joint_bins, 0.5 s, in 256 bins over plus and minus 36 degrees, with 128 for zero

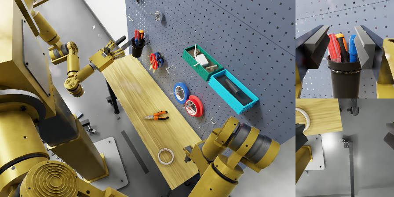R joints -49 41 85 -100 57 135 29, 426 -462 235, 0 -1 -100, 0 -100 1, 91. L joints 70 93 0 -75 73 124 -87, 411 272 332, 92 37 16, 39 -90 -17, 32. Camera 198 -560 984, 22 54 -82, 93 -38 0

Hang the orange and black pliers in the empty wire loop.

132 194 92 178 65 80 172 253 128 128 128 128 128 128 128 94
